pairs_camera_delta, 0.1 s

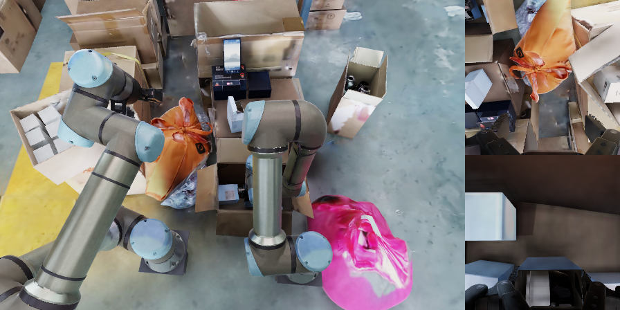R 94 217 1360, 0 61 79, -100 5 -4, 65. L -278 -173 863, 3 0 100, -100 -7 3, 88. Camera 1403, 1 -49 -87

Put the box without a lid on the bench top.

R: position x=+0 y=-7 z=-11 rotation rx=+0.0 ry=+0.0 rz=-0.1 grip=-1
